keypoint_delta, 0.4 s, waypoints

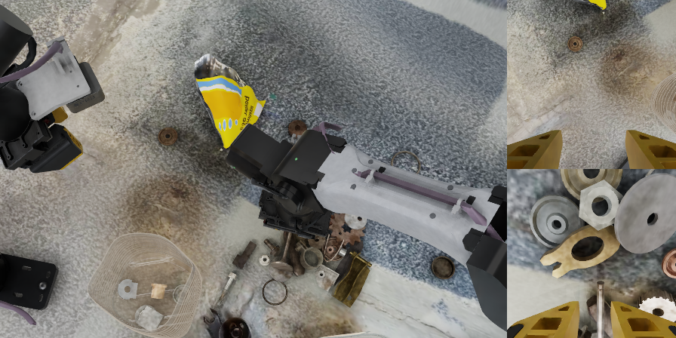R 58 809 210, -2 100 1, 97 2 -25, 20. L -233 608 272, 35 91 20, 48 0 -88, 42. Camera 842, 0 94 34, 100 0 0

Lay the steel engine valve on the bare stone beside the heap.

R499517500511500494503498496 L500500500502500496498500504
